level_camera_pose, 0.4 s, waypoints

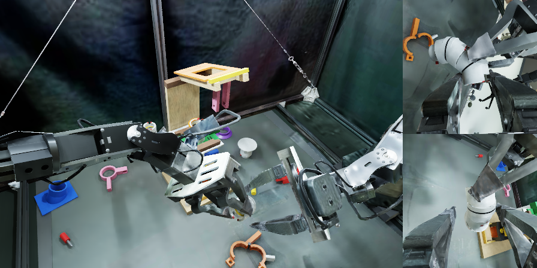R 90 420 269, -86 50 -1, -34 -56 76, 52. L 67 408 258, 76 64 -8, 59 -74 -31, 35. Camera 633, 1 67 74, 100 -1 0
R522605317414550499466444576052 L517602315576564492559426469035

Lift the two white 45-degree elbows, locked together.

R521604318413550499467445577052 L517602315576564492560426469000
